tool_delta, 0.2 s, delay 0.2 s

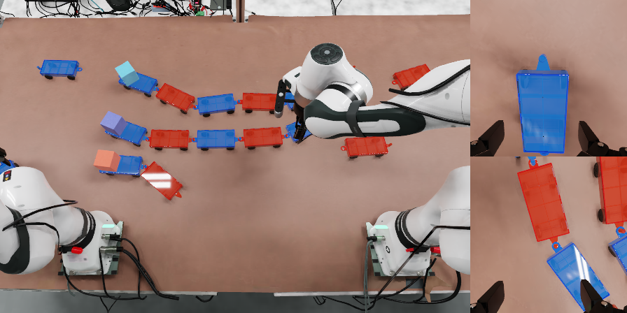R 202 866 428, 0 100 0, 18 0 98, 89. L -861 953 294, 13 97 -19, 78 2 63, 89. Camera 1041, -1 94 34, 100 1 0

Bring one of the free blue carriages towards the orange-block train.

R500500501500500500501 L505504517496499499501
